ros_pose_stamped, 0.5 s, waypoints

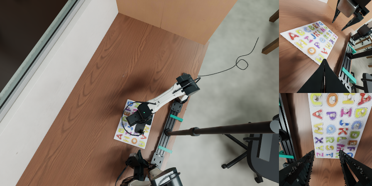R 185 2 122, -3 11 -99, 99 13 -1, 59. L 131 191 107, 29 -82 -49, -72 -53 46, 0. Camera 166 119 1115, 11 -27 -96, -92 -39 0
right_pose: {position: {x: 0.1854, y: 0.0019, z: 0.1222}, orientation: {x: -0.660, y: -0.749, z: -0.034, w: 0.047}}
right_gripper: {position: 0.0593}
left_pose: {position: {x: 0.1311, y: 0.1910, z: 0.1071}, orientation: {x: 0.813, y: -0.285, z: 0.319, w: 0.394}}
left_gripper: {position: 0.0000}

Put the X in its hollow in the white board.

right_pose: {position: {x: 0.1900, y: 0.0051, z: 0.1377}, orientation: {x: -0.651, y: -0.755, z: -0.052, w: 0.061}}
right_gripper: {position: 0.0599}
left_pose: {position: {x: 0.1404, y: 0.1980, z: 0.1161}, orientation: {x: 0.811, y: -0.285, z: 0.340, w: 0.381}}
